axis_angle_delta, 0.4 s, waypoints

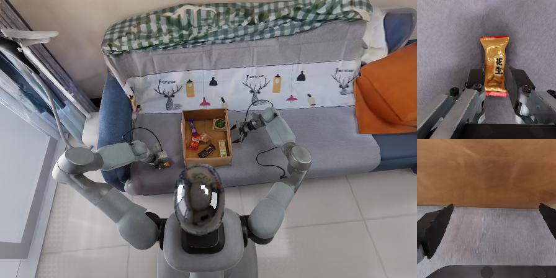R 584 -173 47, -5 70 -71, 100 7 0, 92. L 416 256 12, 9 -25 -97, -94 -34 0, 21. Camera -84 -27 1313, 46 0 -89, -3 -100 -1

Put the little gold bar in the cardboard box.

right position: 0.0 0.0 0.0; gripper: 9.2
left position: -0.1 0.0 1.1; rotation: 0.20 0.03 -0.98 0.1; gripper: 0.0
